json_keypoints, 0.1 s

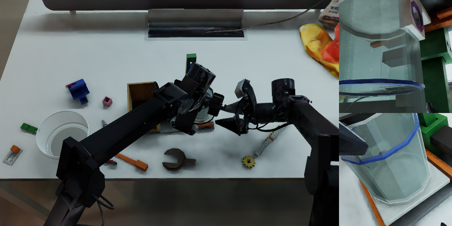R 468 -134 62, 12 90 -41, 84 -32 -45, 81. L 498 -61 116, 59 -26 -76, 36 93 -3, 71. Camera -4 -5 852, 51 4 -86, 6 -100 0
{"right": {"points": [453.2, -242.8, 110.9, 425.8, -118.4, 84.4, 510.2, -150.2, 39.3]}, "left": {"points": [427.4, -29.9, 207.5, 514.7, -18.5, 114.2, 481.8, -103.1, 117.3]}}

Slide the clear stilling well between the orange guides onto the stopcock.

{"right": {"points": [453.1, -242.8, 111.1, 425.9, -118.4, 84.4, 510.2, -150.3, 39.5]}, "left": {"points": [430.4, -29.2, 203.6, 510.4, -37.2, 111.1, 492.4, -83.4, 112.8]}}
